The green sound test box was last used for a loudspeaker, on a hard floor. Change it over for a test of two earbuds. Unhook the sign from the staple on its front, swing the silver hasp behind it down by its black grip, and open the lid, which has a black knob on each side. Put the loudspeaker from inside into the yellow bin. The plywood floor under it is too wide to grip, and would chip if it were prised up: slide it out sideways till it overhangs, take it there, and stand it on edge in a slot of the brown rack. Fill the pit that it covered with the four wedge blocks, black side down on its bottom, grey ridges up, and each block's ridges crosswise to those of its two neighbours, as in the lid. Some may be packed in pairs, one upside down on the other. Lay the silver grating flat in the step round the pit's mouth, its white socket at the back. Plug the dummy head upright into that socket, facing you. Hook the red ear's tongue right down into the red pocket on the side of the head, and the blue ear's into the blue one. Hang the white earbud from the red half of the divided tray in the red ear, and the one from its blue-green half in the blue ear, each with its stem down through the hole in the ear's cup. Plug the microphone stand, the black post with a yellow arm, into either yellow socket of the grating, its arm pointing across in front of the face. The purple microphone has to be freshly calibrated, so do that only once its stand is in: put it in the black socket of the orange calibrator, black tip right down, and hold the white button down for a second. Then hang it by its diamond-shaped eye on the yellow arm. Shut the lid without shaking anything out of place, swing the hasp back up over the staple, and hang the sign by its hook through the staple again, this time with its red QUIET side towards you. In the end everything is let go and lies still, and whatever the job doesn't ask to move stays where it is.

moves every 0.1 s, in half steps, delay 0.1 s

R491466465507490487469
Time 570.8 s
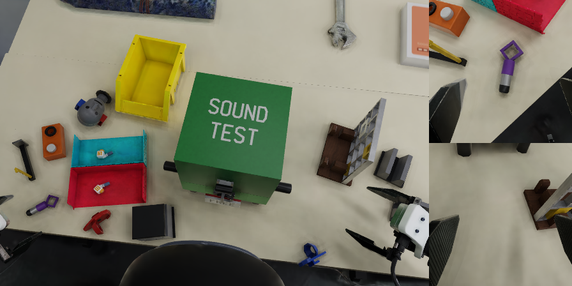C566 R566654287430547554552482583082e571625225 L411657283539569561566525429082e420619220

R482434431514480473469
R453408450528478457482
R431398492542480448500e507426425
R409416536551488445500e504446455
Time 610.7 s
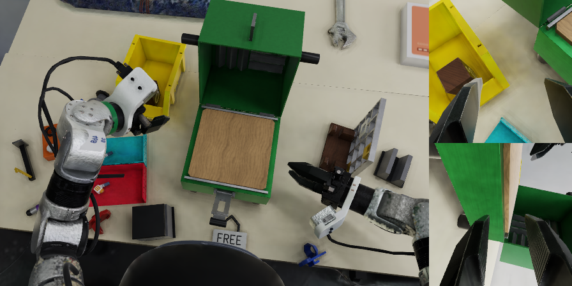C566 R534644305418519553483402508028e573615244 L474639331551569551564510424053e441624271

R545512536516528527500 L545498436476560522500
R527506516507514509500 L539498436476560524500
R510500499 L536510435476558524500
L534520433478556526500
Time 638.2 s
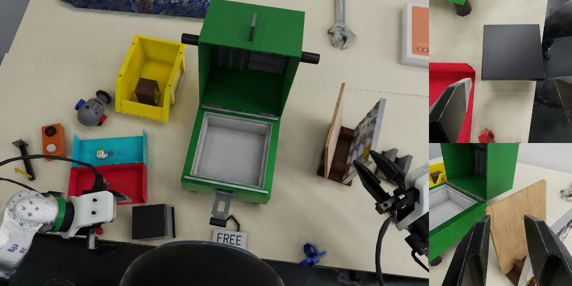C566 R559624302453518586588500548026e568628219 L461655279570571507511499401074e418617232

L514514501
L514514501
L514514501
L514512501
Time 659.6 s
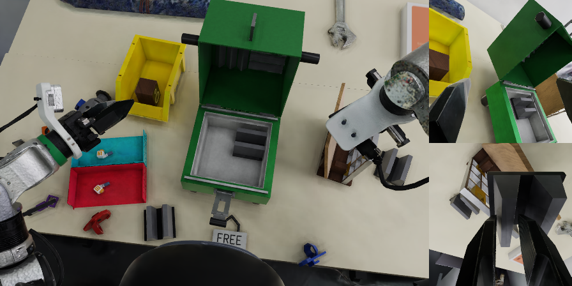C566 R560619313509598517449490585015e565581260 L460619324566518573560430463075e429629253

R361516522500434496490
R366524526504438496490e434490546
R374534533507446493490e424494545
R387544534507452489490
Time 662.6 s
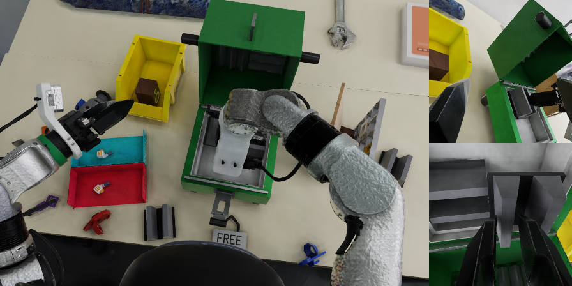C566 R506645324491595530403485518015e541590277 L460619324566518573560430463075e429629253

R500520502494502478490
R498520504494502478490
R501520508497502486490
R505518512499504492490
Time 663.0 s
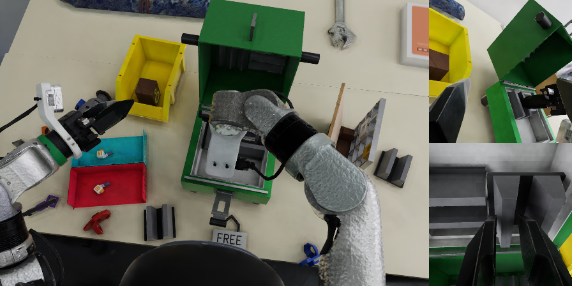C566 R505649323501596527402496518015e534592278 L460619324566518573560430463075e429629253

R505516508
R502520502
R502522502
R502522502
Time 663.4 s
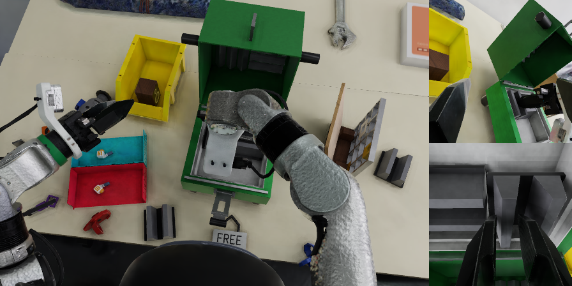C566 R505651324504596527402499519015e531594278 L460619324566518573560430463075e429629253

R500520502
R502514502
R502510502
R502506502
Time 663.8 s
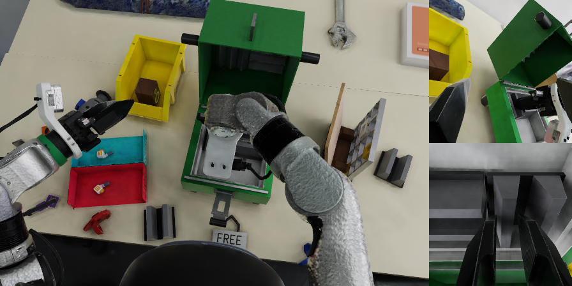C566 R505654324504596526402499518015e530595278 L460619324566518573560430463075e429629253

R502506502
R500506500
R500504500
R500504500
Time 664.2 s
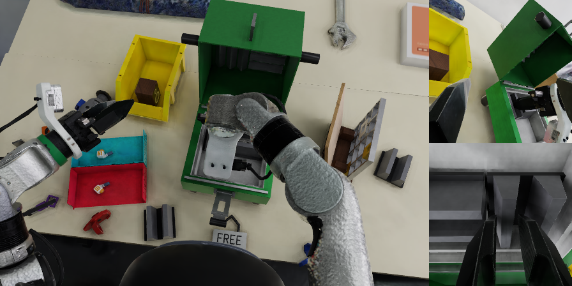C566 R505654324504596526402499518015e530595278 L460619324566518573560430463075e429629253

R500504500
R502502500500500502514 L517506486512518517460
R502502500 L534512475523534536460
R500504498 L541524464529544552463
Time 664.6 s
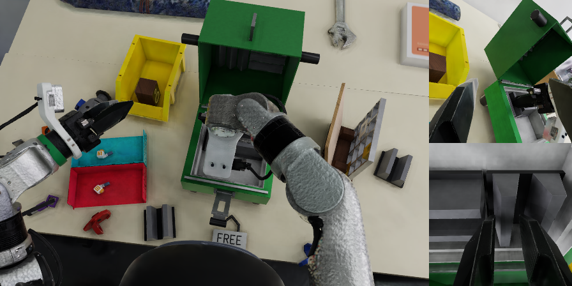C566 R505654325503596527402498519021e530595278 L462619323570518570561434456052e428628253

R502504496498498498491 L541530462531546553481
R501472490498500498490 L537530461531548552493
R498438482498500498494 L535530461530552550500
R520414480496498502500 L529530459530552548500
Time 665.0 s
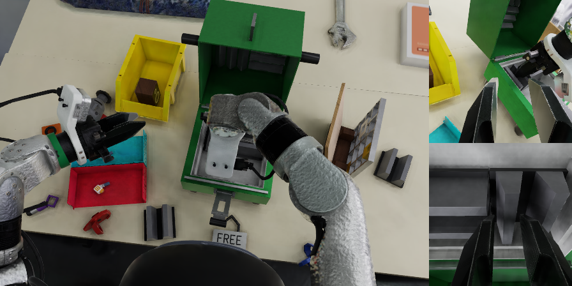C566 R506652325505596527402500519018e532594278 L469623316580529552559464428024e424622253

R540410480494494505500 L525530460532552547500
R575424483495490507500 L523526460534554545500
R591436484495488507500 L519526460534554545500
R607444483498488504500 L515528461532554545500
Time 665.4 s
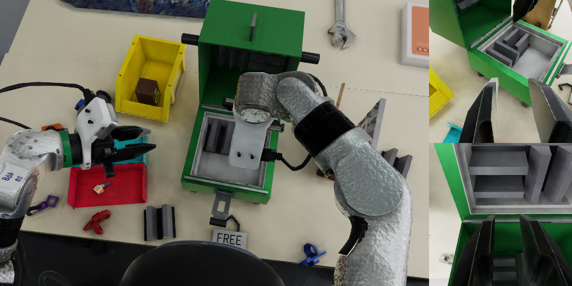C566 R516639323505596526402500520018e541586276 L473626309585542533541489409024e422618253

R607444481500488504500 L511528461532556545500
R608446476502492504500 L509528461532556543500
R610450474504494502500 L505530461532556543500
R615460466504500500500 L501530462532556543500
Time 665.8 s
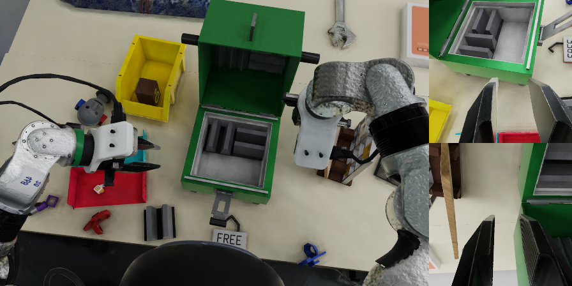C566 R541628319503597525402498517018e554581269 L476631301579560512502517401024e421613256

R615472458502502500500 L499530464532558543500
R572484470e530506477 L497530464530558542500
R525494488 L493532464530558542500
L487532465530556542500
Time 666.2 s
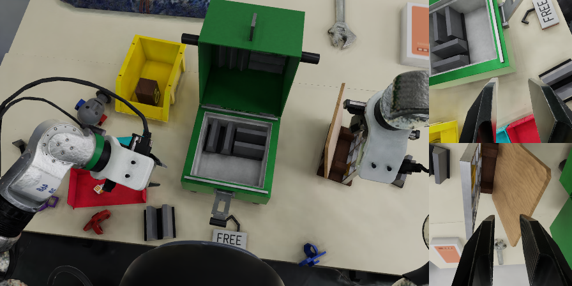C566 R559624313505596527402499521018e562580263 L477635295566575500466529411024e422611258

R496496502 L485534465530558542500e499474510
R496498500 L481536466530558542500e499472508
R496500500 L479540464528560540500
R496500498 L475546464526560540500
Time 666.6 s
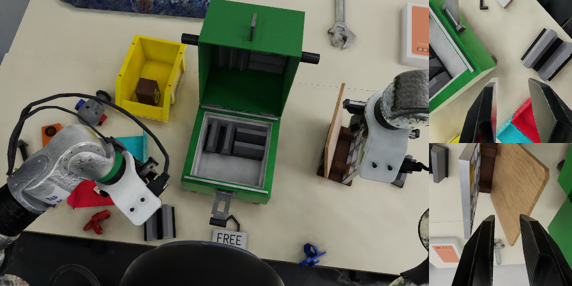C566 R559624314504596527402499519018e561581264 L474641287541591495426530439024e422607260

R496500498 L469548467526560540500
L461550467525562538500e496484498
L457552466525562538500e493480495
L470536477516542525500
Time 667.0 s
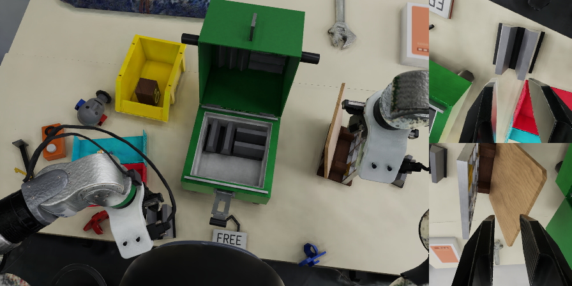C566 R558623313503596527402498518018e562581264 L469648281517598499405517475024e422606260

L489520487505520512500
L496506500
L496504502
L498504502
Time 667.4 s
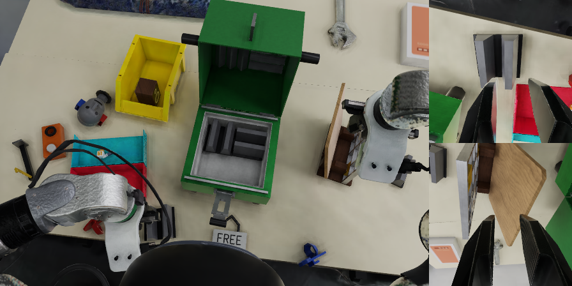C566 R558623313503596527402498519018e562581264 L466651279510600501401510489024e421605260

L498502504
hold
hold
hold
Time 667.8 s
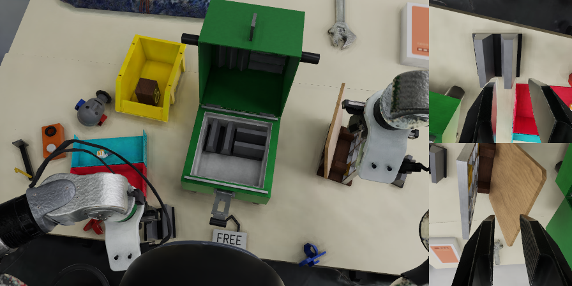C566 R558623313503596527402498519018e562581264 L466652279509600501401510489024e422605260

hold
L502518502
L506530501
L506530503
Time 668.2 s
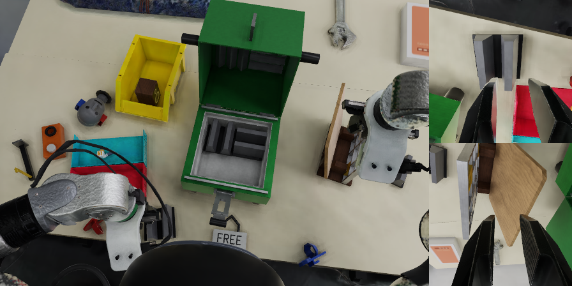C566 R558623313503596527402498519018e562581264 L466653279510600501401510489024e422606260

L502526504
L502524502
L502522502e502496504
L502518502e500492504
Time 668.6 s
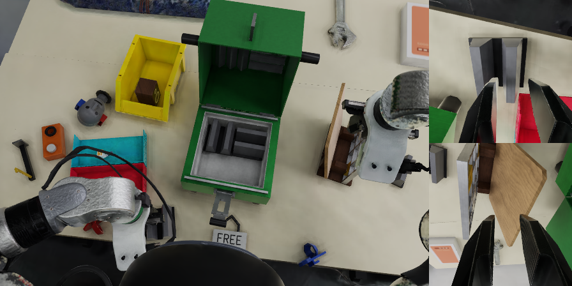C566 R558623313503596527402498519018e562581264 L467658279509600501401509490024e423608261

L500518500
L500520498
L502518500
L502512500
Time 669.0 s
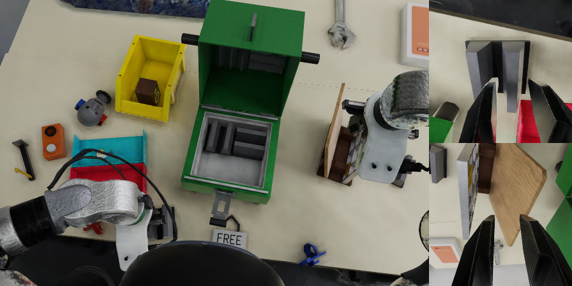C566 R558623313503596527402498519018e562581264 L467661280509600501401509490024e423608261

L500504500
hold
hold
hold
L500500500500498498484
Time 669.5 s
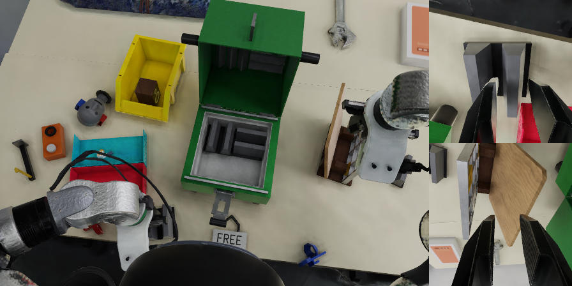C566 R558623313503596527402498519018e562581264 L467662280509600501401509490024e423609261

L500500500500498498484
L500500500500498500492
L500500500500498500493
L500500500500500500493
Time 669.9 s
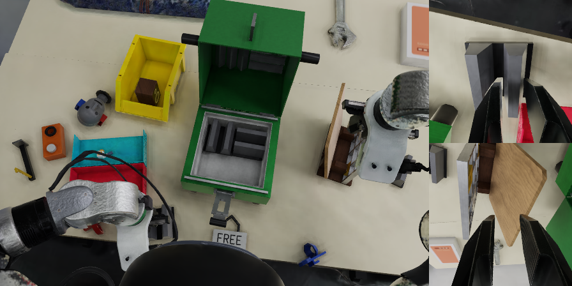C566 R558623313503596527402498519018e562581264 L468662280510600501401510489015e423609261

L500500500500500500493
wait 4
L500472500
L500446500
L508424499500502498490
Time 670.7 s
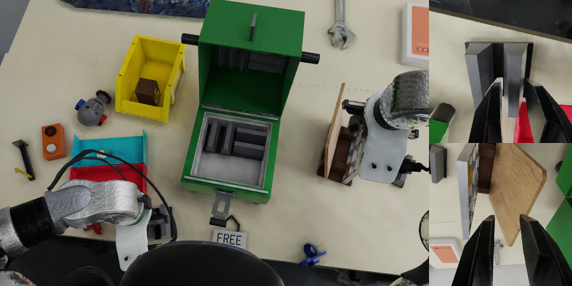C566 R558623313503596527402498519018e562581264 L467660280508600501401508488015e423608261

L512422499498506496490
L530408503489524493490
L549396510483540489490
L557398537488534483490e550462564
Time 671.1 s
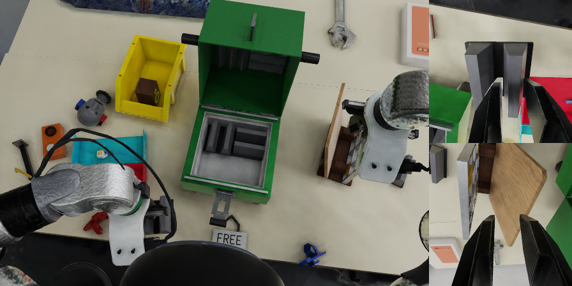C566 R558623313503596527402498519018e562581264 L470645281510599499401510497015e425602265

L551408558494520482490e549446552
L557438573499508488490
L573458578501504490490
L589484574502504498490
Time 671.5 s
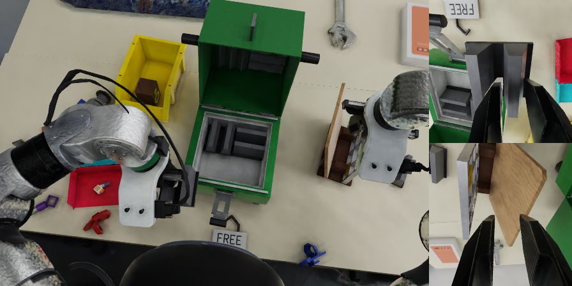C566 R558623313503596527402498519018e562581264 L481630292518598495402519511015e436595276

L599498570504504504490
L603522555507506511490
L601534547509504515490
L575548534509502513490e603494505
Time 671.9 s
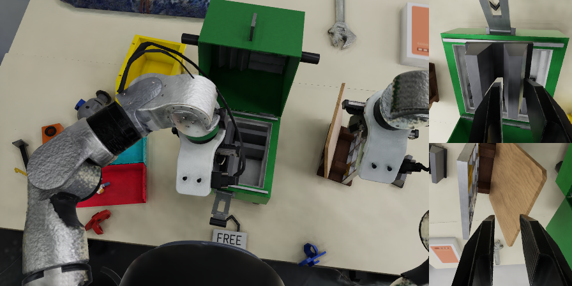C566 R558624313503596527402498519018e562581264 L498631300516598495403517516015e454595284

L548558526507498509490e574498497
L516538521507496507490
L507514511504498504490
L499496510
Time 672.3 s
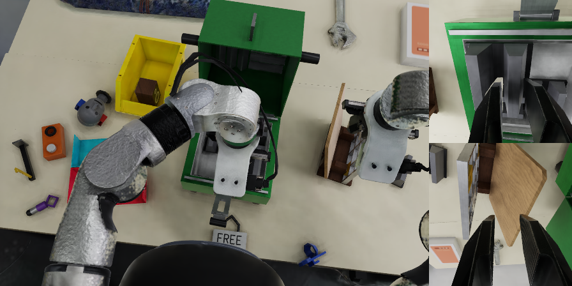C566 R558624313503596527402498519018e562581264 L509641304510599497402510518015e469596285

L505492506
L505490506
L504490504
L502492504
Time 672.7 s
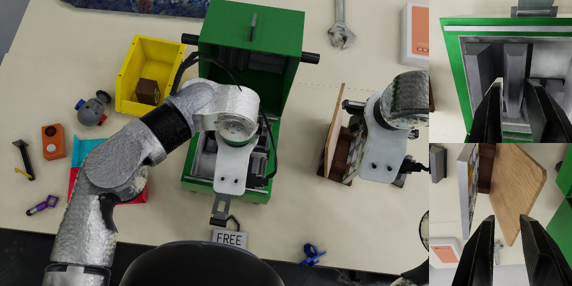C566 R558624313503596527402498519018e562581264 L509641304509600497402509517015e469596285

L502496502
hold
hold
hold
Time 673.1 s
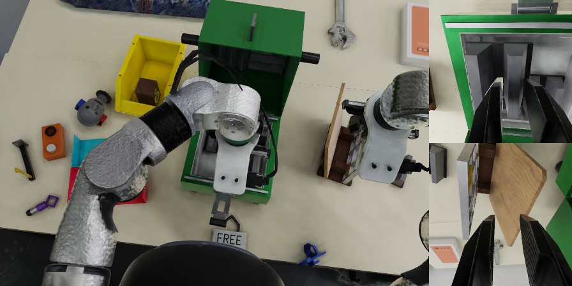C566 R558624313503596527402498519018e562581264 L509641305509600498402509518015e470595285

hold
L498506504
L497512508
L495520508
L495528507
L496536500
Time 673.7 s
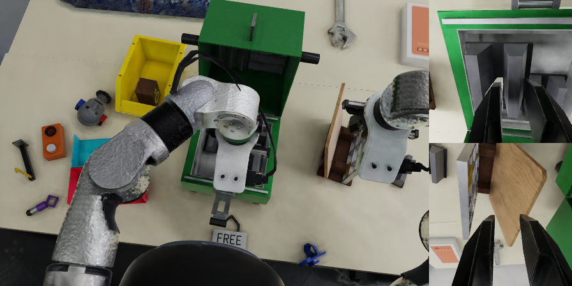C566 R558624313503596527402498519018e562581264 L509642306510599498402510518015e470596285

L496540498
L496530498e500502500
L500524496e500498500
L501520494
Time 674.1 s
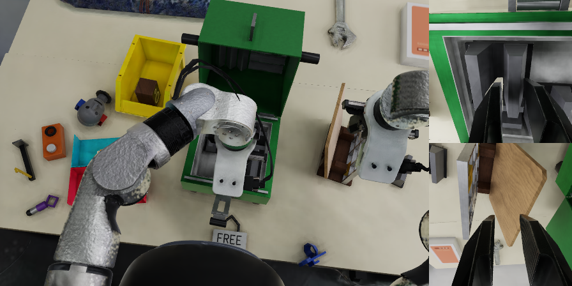C566 R558624313503596527402498519018e562581264 L509648305510600499402510519015e470598285

L503520492
L501520494
L498522498
L498522498
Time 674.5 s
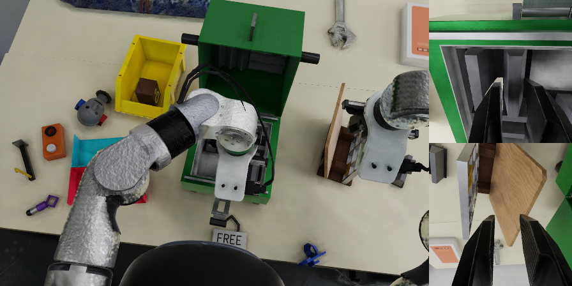C566 R558624313503596527402498519018e562581264 L510650304510600499402510518015e470598285

L500522498
L500516500
L500510500
L500506500
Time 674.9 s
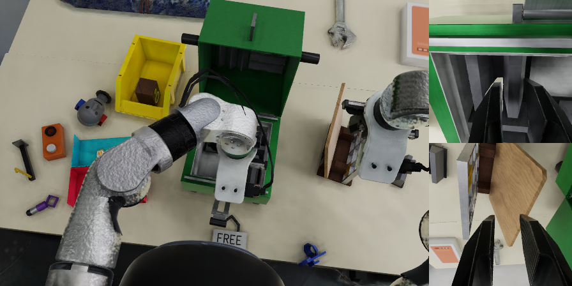C566 R558624313503596527402498519018e562581264 L510653304509600499402509518015e471599284

L500504498
L500504498
L500504498
L500504498
L500504498
hold
R507498513509522509505 L500502498500500500514
